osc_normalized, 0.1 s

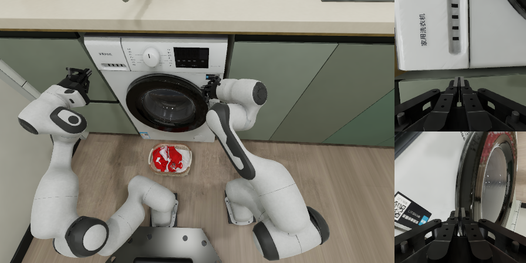R 397 -37 583, 67 48 -56, -73 53 -43, 1. L 459 484 658, 96 -24 -14, -13 3 -99, 1. Camera -179 9 1151, 52 -1 -86, -5 -100 -2

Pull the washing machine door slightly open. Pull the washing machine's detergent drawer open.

[0.000, 0.000, 0.000, 0.000, 0.000, 0.000, 1.00, 0.000, 0.000, 0.000, 0.000, 0.000, 0.000, 1.00]
